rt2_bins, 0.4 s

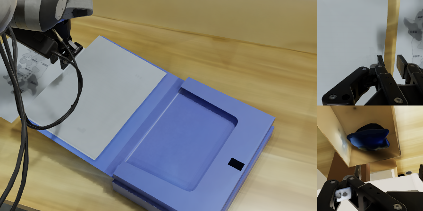R 347 -361 376, 45 2 -89, -1 100 1, 87. L 429 511 111, 0 8 -100, -2 100 8, 26. Camera -78 -110 954, 50 33 -80, 55 -83 0

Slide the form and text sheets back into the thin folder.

0 128 128 128 128 128 128 1 129 124 104 128 128 128 180
